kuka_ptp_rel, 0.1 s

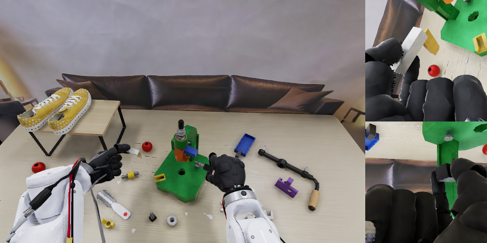R joints -110 -82 75 -109 -86 9 -5, 440 -96 136, 48 55 -69, -86 44 -25, 15, tips -37 -136 193, -18 -152 191, -42 -128 96, -29 -131 86, -8 -124 83. L joints 98 -96 -100 -117 -2 58 -9, 473 164 202, 74 -64 23, 36 9 -93, 14, tips -8 143 196, -7 158 181, -28 134 93, -16 135 89, 2 128 78. Camera 83 -17 686, 72 1 -69, 1 -100 -1

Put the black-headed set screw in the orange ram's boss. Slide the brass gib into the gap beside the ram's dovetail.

R: PTP_REL {A1 0.01, A2 0.04, A3 0.02, A4 0.03, A5 0.02, A6 -0.06, A7 -0.02}
R: GRIP(0.0)
L: PTP_REL {A1 -0.80, A2 8.95, A3 5.65, A4 0.21, A5 -22.16, A6 -0.30, A7 18.22}
L: GRIP(0.0)
